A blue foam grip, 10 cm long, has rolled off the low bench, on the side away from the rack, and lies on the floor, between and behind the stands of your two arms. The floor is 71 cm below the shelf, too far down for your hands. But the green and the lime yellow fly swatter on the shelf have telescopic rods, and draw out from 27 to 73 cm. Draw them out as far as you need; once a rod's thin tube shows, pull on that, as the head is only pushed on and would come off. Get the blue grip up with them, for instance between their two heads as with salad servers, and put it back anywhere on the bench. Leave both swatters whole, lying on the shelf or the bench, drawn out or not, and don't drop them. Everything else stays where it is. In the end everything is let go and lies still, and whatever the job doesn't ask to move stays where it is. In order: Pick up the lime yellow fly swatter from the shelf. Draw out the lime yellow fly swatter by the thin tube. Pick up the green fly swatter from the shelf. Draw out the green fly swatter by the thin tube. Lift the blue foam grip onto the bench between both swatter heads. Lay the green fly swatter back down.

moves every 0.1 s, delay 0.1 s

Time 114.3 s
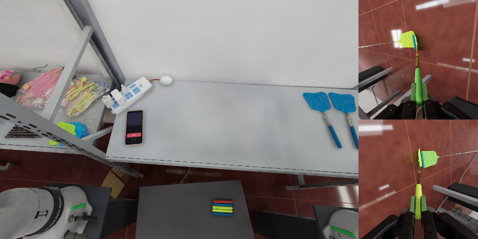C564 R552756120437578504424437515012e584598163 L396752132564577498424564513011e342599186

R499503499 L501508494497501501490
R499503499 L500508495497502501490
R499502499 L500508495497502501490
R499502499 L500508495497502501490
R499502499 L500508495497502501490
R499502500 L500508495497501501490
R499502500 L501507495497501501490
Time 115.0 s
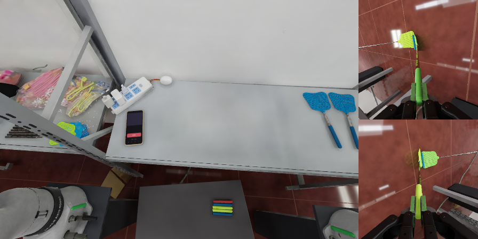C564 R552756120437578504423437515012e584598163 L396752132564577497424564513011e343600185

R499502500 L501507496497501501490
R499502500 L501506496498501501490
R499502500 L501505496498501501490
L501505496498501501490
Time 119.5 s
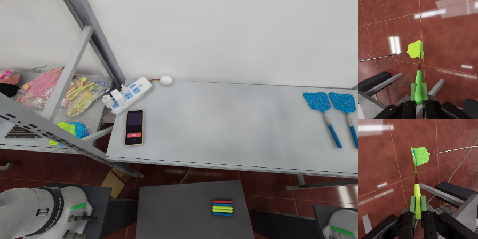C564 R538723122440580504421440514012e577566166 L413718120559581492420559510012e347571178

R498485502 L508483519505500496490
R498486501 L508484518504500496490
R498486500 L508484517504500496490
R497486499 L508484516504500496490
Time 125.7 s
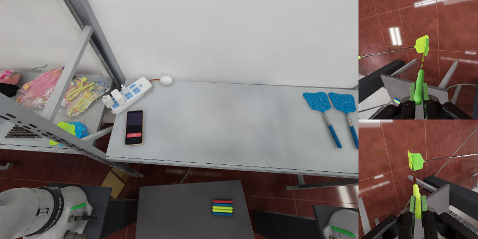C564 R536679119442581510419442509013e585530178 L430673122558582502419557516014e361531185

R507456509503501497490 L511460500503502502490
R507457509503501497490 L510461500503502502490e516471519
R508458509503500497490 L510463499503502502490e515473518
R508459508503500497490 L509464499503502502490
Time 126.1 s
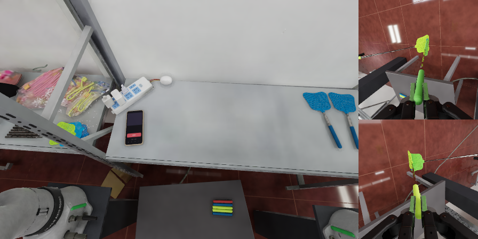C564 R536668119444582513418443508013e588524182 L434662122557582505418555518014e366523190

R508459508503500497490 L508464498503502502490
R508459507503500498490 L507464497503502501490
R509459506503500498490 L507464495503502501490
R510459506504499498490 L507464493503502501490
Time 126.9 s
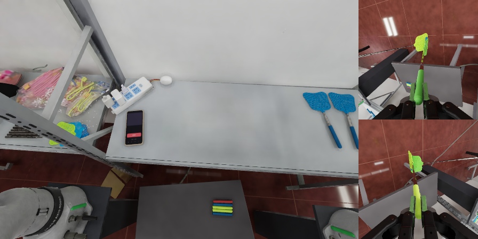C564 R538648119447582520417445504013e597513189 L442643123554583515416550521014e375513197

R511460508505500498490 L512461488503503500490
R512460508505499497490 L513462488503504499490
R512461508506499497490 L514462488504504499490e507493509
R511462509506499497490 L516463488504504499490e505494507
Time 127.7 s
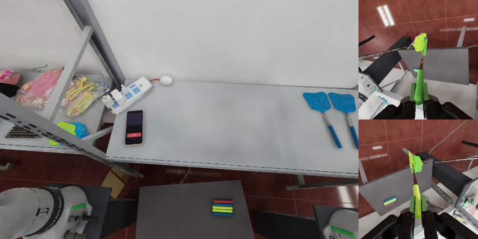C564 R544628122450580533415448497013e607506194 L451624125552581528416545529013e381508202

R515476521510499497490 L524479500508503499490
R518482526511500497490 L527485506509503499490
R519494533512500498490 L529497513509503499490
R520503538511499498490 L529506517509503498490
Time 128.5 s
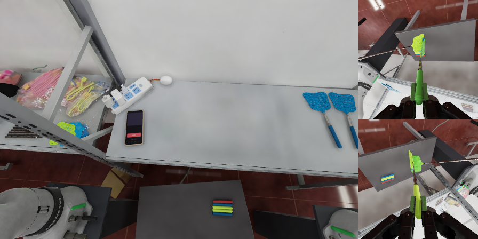C564 R551625135453573549413453487013e610505195 L462623138549575544414536535012e383509200

R509511524502499499490 L514515502501505496490e490509489
R506509521 L514514499500506496490e491509489
R504508518500499500490 L513513497500506496490
R503507516 L512512494499506497490
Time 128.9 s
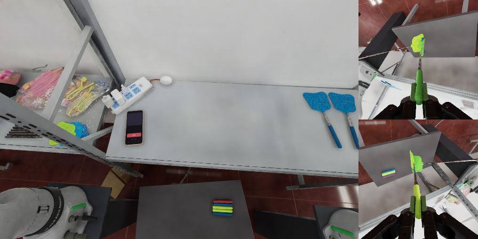C564 R554629140454572552412455485013e610505195 L464626143550573547414535536012e383510198

R501505512 L510509490498506497490
R501505511498500501490 L509508489498506497490
R500505511 L509508489497505497490
R500506511498499501490 L510509490497505497490
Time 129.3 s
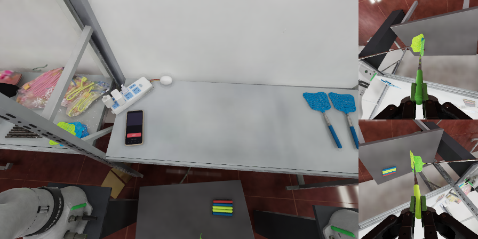C564 R555630142454571553412455485012e610505195 L465628145550572548414535537012e382511197

R500507512 L510510491497505497490
R500506510 L510509489497505497490
R499505507497499501490 L509508487497506497490
R498503505497499501490 L508506484496506497490
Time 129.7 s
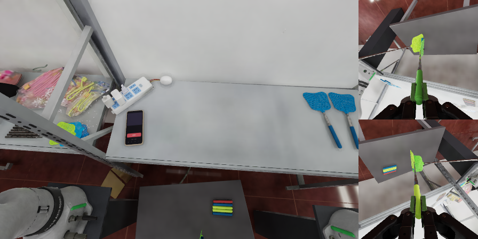C564 R556631144455571554412456484012e610505195 L466629147550572549414535537012e382511197

R497502504497499501490 L507505483496506497490
R497502503497499501490 L507504483496506497490
R497502503497499501490 L507504483496506497490
R497502503497499501490 L507504483496506497490
R497502503497499501490 L507504483496506497490
R497502503497499501490 L507504483496506497490
R497502504497499501490 L507503484497505497490
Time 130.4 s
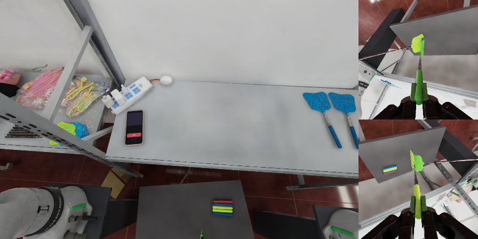C564 R556632144455572553411456485012e610504195 L466630146550572548414535538012e382511197

R497500505 L506502487497504497490
R497498504 L506500490498503497490
R498497502 L505499491499503498490
R498496501 L504498492499503498490
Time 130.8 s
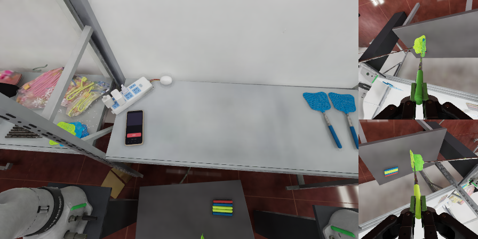C564 R555633145456573552411456486012e611504196 L467631145552572546415536539012e381512196

R497497501 L504498492499503498490
R497497500 L504498492499503498490
R497497500 L504498492499503498490
R497497500 L504498492499502498490
R497497501 L504498493
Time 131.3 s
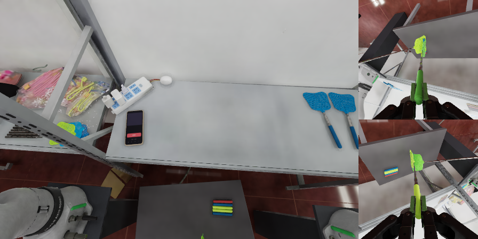C564 R555632145455573552411456486012e611504196 L467631144552572545416537539013e381512196

R497497501 L503498495
R498497501 L503498495
R498497501 L503498495
R498497501 L503498495
R498497501 L502497495
R498497501 L502497495
R498497500 L502497496
R498497500 L502497496
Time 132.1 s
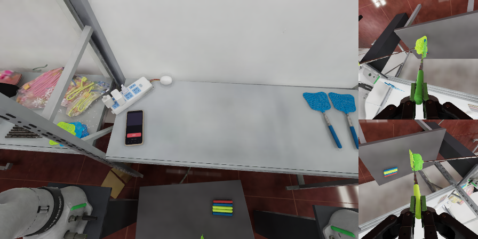C564 R555632145455572552412455485012e611504196 L467631144553572545416537540013e381512196

R499498499 L503497496
R499498499 L503498496
R499499499 L503498496
R499499499 L503498497
R499499499 L503498497
R499499499 L503498497
R500499498 L503498497
R500499498 L503498497
L503498497
L503498498
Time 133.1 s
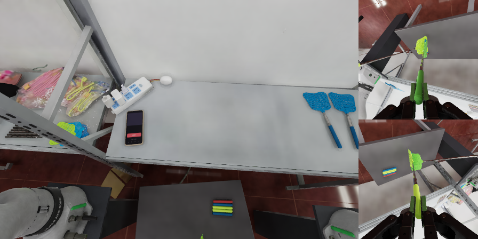C564 R555632145454572552412455485013e611504196 L467631143553572544416537540013e381512196

L502498498
L502498499
hold
hold
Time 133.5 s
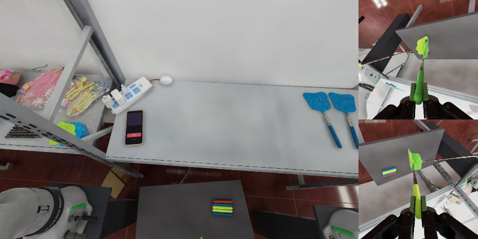C564 R555632145454572552412455485013e611504197 L467631142554572544416538540014e380513195

hold
R500508503 L501507504
R500516506499500500490 L501515507499500500490
R501524508 L501523509498500500490
R501530509498500500490 L500529512
R501534510 L499532515497499501490
R500535509497500499490 L497534515497499501490
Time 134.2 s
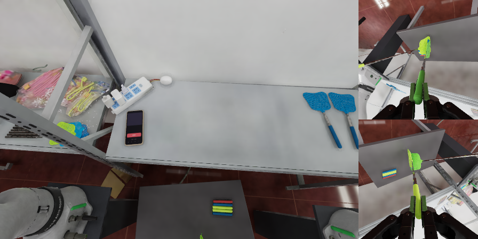C564 R555637148453572550413453485013e610504196 L469636144555572542417539540015e380514193

R499526508497500498490 L495527514497498502490
R499517507497501498490 L493519512498496503490
R499509506498501497490 L492512511498495504490
R500506505497500496490 L490509510497494505490
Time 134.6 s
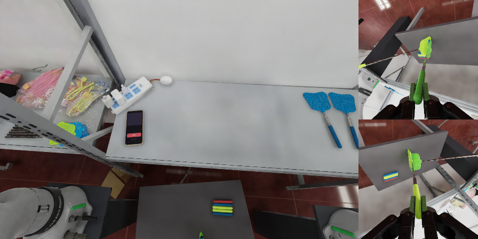C564 R555642151453573549413454486013e608505196 L469641146555572541418540540015e379516192

R501505506497500496490 L489509511497493506490
R501504507497499495490 L487510511497492507490
R504502509496499495490 L485507514496492508490
R506500510496499494490 L484505515495493508490
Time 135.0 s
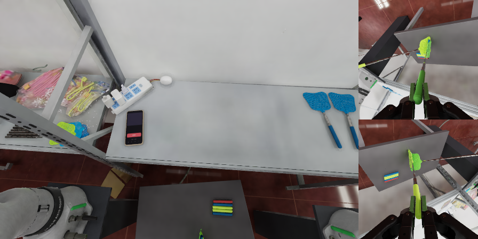C564 R554642153454575548412454486013e609504198 L470641147554573542416540537015e380515192

R508499512495500494490 L483502517494493509490
R509498513495500494490 L482500519494493509490
R510498513494501494490 L481499521493493510490e514477527
R512497513494501493490 L479499521493493510490
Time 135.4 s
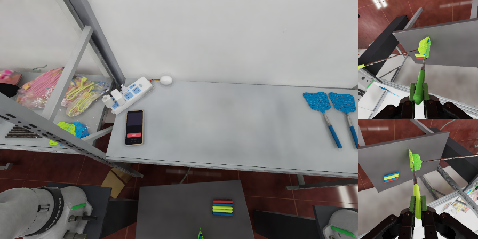C564 R554641156454577545412455486013e613502201 L472640149551575542415540533015e382514194

R512497513494501493490 L477499521493493510490
R512496513494501493490 L475500521494494510490
R512495513494502493490 L474501521494494510490
R512495513494502493490 L474501521494494510490
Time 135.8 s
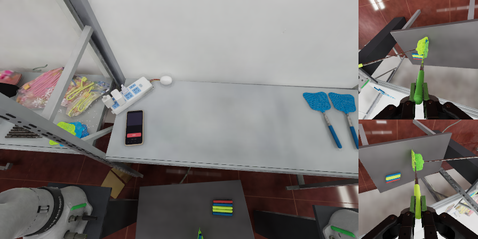C564 R555639160456580542411457488012e618499205 L472637152548578540413539529013e384510198

R511490506496502494490 L476496515496495510490
R510485498498502494490 L477491508498496509490
R508480491500502495490 L477486503500496509490
R508477487501502495490 L477482500502496508490
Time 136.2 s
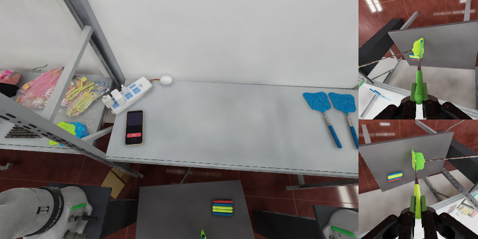C564 R556636162458581540410459489012e624498208 L472634153545580539411538526012e386507202

R508475484502502495490 L478479497503496508490
R509474482503502495490 L480478497503497508490
R510482485502502495490 L481486501503497508490
R510490488501502495490 L481493505502498508490
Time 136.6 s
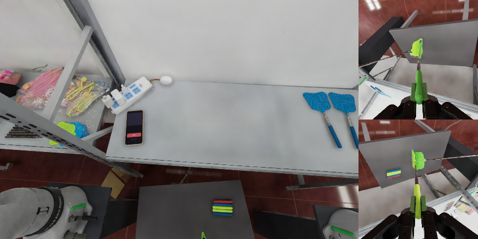C564 R555628159458580542409459488012e627497210 L471627149545580541411537525011e387506204

R510497492501502495490 L480500508502498508490
R510500494501502495490 L480503510501498508490
R510501494500502495490 L480504510501498508490
R511501493500501495490 L480504510501498508490
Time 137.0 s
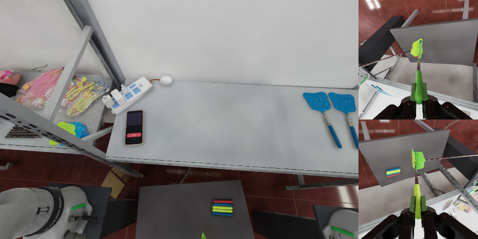C564 R555627159458580543409459488012e627497210 L471626149545580541411537525011e387506204

R511501493500501495490 L480504510501498508490
R511501493500502495490 L480504510501498508490
R511501493500502495490 L480504510501498508490
R511501493500502495490 L480504510501498508490
R511501492500502495490 L481504509501498508490
R511502492499502495490 L483504507500498507490
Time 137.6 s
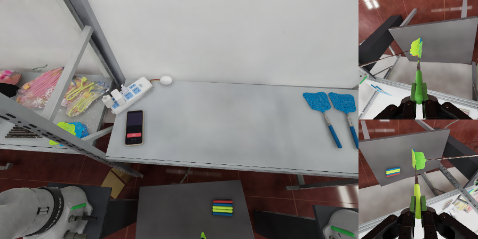C564 R555627159458580543409459488012e628497210 L469626150542580542410534526011e388505205

R511502492499501495490 L488505505499498505490
R511502492499501495490 L491505504499498504490
R511502492499501495490 L492505504500499503490
R511502492499502495490 L493505504
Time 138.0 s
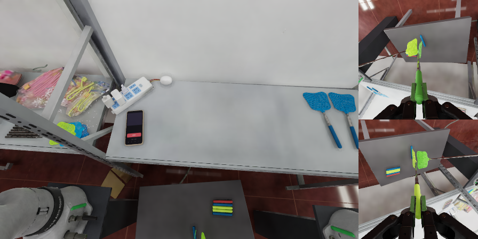C564 R555627159458580543409459488012e628497210 L468626150540581542409532525011e389504206

R511502492499502495490 L494505504
R510502493499502496490 L494505503
R509502494500502496490 L494505503
R509502495500502496490 L494504502
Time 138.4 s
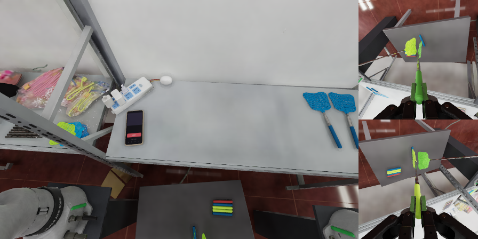C564 R555627158459580543409460488012e628497210 L467626151539581543408531525011e389504206

R509502495500502496490 L495503502
R509503495500502496490 L496503502
R509503495499502496490 L496503502
R509503495499502496490 L496503502
R509503495499502496490 L496503501
R509503495499502496490 L496503501
R509503495499502496490 L496502501
R507502495500501497490 L497502501
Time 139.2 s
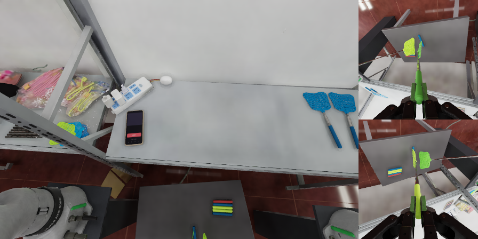C564 R557627158461581543408461489012e628497210 L467627151539582543408531525011e389504206

R504501496 L497502501
R501501498 L497502501
L497502501
R500502500 L497502501
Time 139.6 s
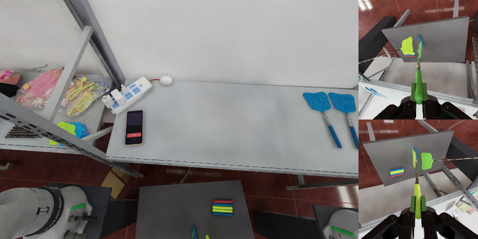C564 R558627157461582543408462489012e628497210 L467627151539582543408531525011e389504206

R500502500 L498502501
R500502500
R500502499
R500503499
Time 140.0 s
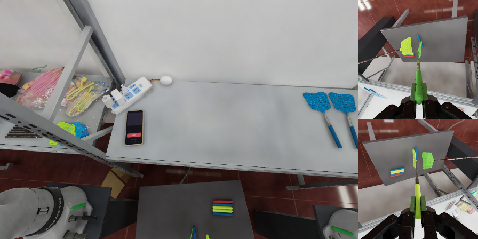C564 R558627157461581543408462489012e628497210 L466627151538582543408530525011e389504207

R500503499
R500502499
R500502499
hold
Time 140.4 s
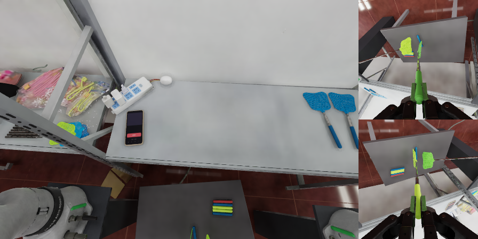C564 R558627157462582543408463489012e627497209 L466627151538582543408530525011e389504206

hold
R503497499503505501490 L506495500502495497490
R507492499506509503490 L511490501504491494490
R511486496509515505490 L519482501506485489490
R515483493511519507490 L527476498509481484490
R517482491512521508490 L531473497511479481490
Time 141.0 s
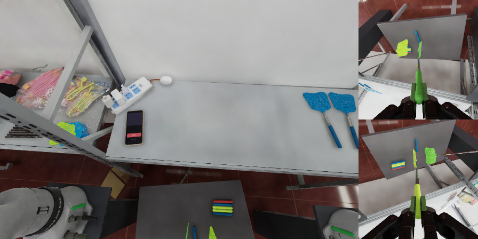C564 R560622158465576555408460496012e625498207 L468624154535580550406532515011e388506203

R517482490513523509490 L533473495513479480490
R516483490513523509490 L534473495514479479490
R515484490513524509490 L535474494514479478490
R514484489513524510490 L535474494514479478490
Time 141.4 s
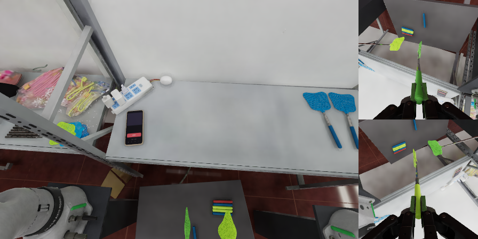C564 R566615157472564572412453508012e617501200 L475616155532569564410544498011e386513193

R514484489514524510490 L535474494514479479490
R514484490514524510490 L534475495514479479490
R514484490514524510490 L534476496514479479490e508564447
R511488496514523512490 L532483501515480477490e509563452
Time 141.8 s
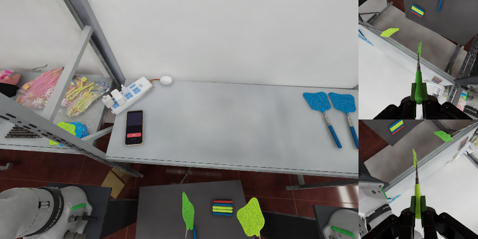C564 R572608156486550585419444519012e609507191 L483609156526557578420558485011e386525182

R509492501515522514490 L531488506515482476490
R506500511515520517490 L528497516516485474490
R504507519516518519490 L526504524516487473490
R500515528515514520490 L522510530516489473490
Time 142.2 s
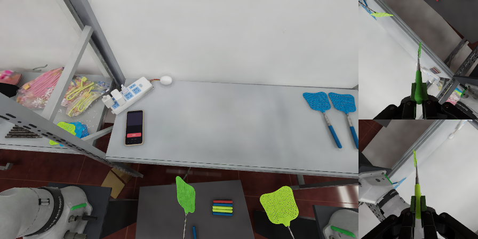C564 R575605159498536593431432525012e603513184 L489608162521542588435573480011e389537173

R498520534515511521490 L519513534516492473490
R497519531512508518490 L516511530514495477490e488548481
R497520535512506518490 L515512533513496478490e485547483
R496521538512504519490 L516513534512497478490
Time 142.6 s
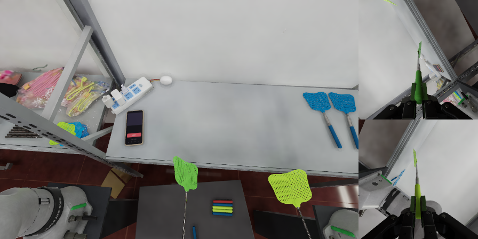C564 R575611167504523597444420521012e599517181 L492614172519527594452586485011e388547167

R495520538511503519490 L515512533511498478490
R494521541511502519490 L515513536511499479490
R493523543510501518490 L515513538510500480490
R492526545509501518490 L514514540510500480490
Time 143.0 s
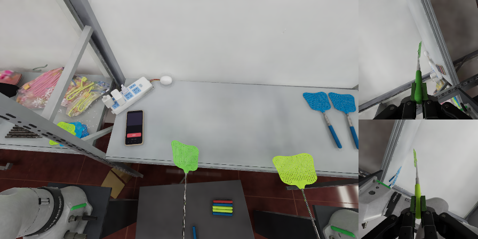C564 R576616178508511599457411513012e596520180 L495620183517516597466594491011e387557164

R492522536507499515490 L512509531508501483490
R492523538506499514490 L511509532507502485490
R493524540505498514490 L511511533506502486490
R493526545505498514490 L511513538506502486490
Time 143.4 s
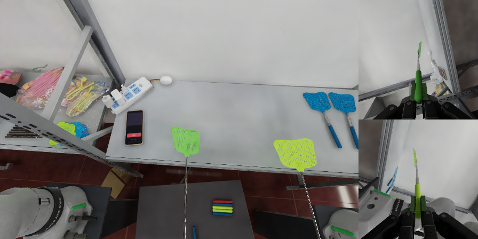C564 R576621187510504599467406507012e593522179 L497625194516508598477597496011e387564163

R494522539503498512490e489503506 L509510532505502488490e489529498
R494522541502498511490e488502508 L510510534505503488490e489527498
R495523544501498511490 L510511536504503489490
R495525548501498511490 L510512540504504489490
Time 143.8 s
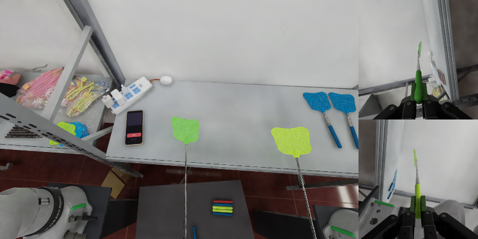C564 R576626198510500599475403502012e591524180 L498630204515504599484599498011e386568162

R495522541501498509490 L509509533503504490490
R496522543500498508490 L509509534503504491490
R497523544500497508490 L509510536503504491490
R498525549499497508490 L509512541502504491490
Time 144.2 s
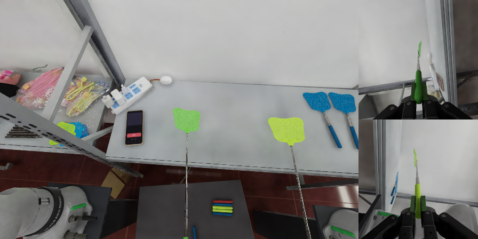C564 R576631208511498599481402500012e588525181 L499635215515503599489599499011e386572162

R498521542499497507490 L509508534502503492490e501511499
R498521543499497506490 L510509536502503492490e504510499
R498522545498497506490 L511510538502503492490
R499524549498497507490 L512512542502504492490
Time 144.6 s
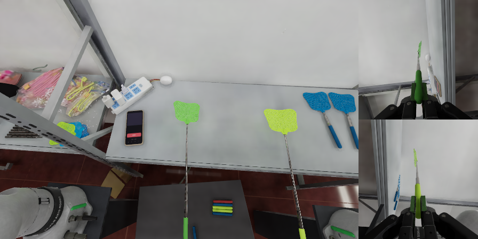C564 R577636219511497599485401499012e585526183 L499640226515503599493600498011e387574162

R499520542498497506490 L511508535502504493490
R500521543498497506490 L511508536503504493490e508512499
R500522544498497506490 L511509537503504493490e510513499
R501525548498497507490 L512511542503504492490
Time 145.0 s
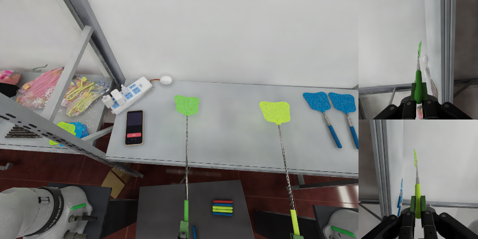C564 R577641230511498599488401499012e582527185 L499644237514503599497600498011e391576161

R501521541498497506490 L512508535503504493490
R502522542498498505490 L513507537503504493490
R502523543498498505490 L513508538503505493490e514516500
R502525547498498506490 L513510542503505493490e517517501
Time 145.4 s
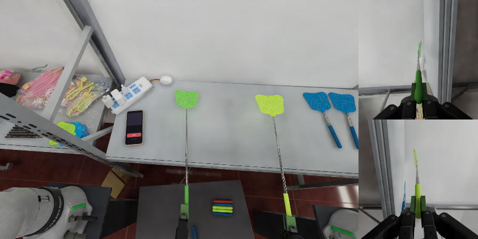C564 R577646241511497599492400498012e578530186 L500649248514503599500600497011e395578161

R502521540498498505490 L512508535503505494490
R504521542498498505490 L512508537503504495490
R504521543497498504490 L513507539503505495490
R504521545497497504490 L513507540504505495490e520518503
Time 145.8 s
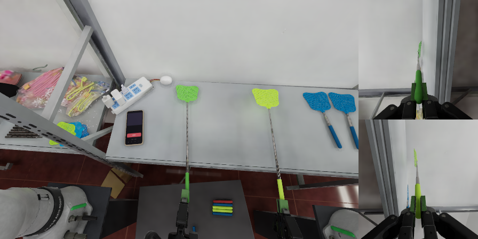C564 R578651252510497599495400497012e574534188 L501654259514503599503600497011e401581161

R505520547497498503490 L513506543504505495490e523517504
R506518545497498503490e481511520 L512506541504505496490
R506516540497499502490e483510519 L512505537502504496490
R506514530497499502490 L511501527502504497490e517509504
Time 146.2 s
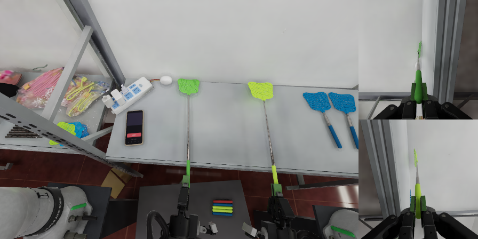C564 R578654264510496599497400497012e570537191 L502657271514501599505600498011e408583162

R506515524497499502490 L511502521503505497490e515508504
R505516519496498502490 L510504519503505497490
R504516516496498501490 L509506517502504497490
R504514513496498501490 L509504514502504498490
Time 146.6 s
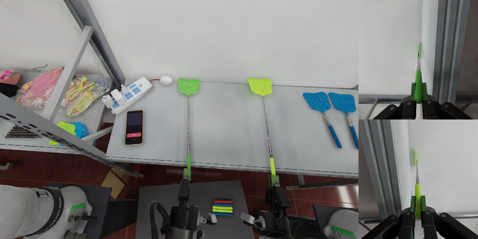C564 R579656269510497599497400497012e568539193 L503659275515500599505600499011e412584163

R503514509497498501490 L510504508502504498490e513502503
R502515506497499502490 L510504504502504498490e512499503
R502516503497499502490 L510506500501504498490
R502517501497499502490 L508506497501503498490
